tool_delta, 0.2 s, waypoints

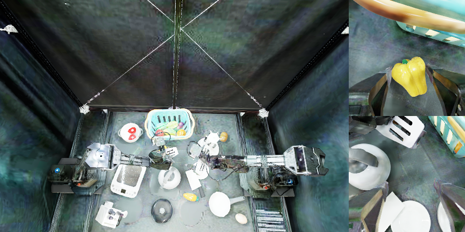R 99 1001 249, -63 73 26, 42 4 91, 68. L -47 1101 325, -13 80 58, 94 -8 33, 51. Camera 1127, 2 89 45, 100 -2 0

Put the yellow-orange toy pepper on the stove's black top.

R500500500500500500500 L509498473500500500458
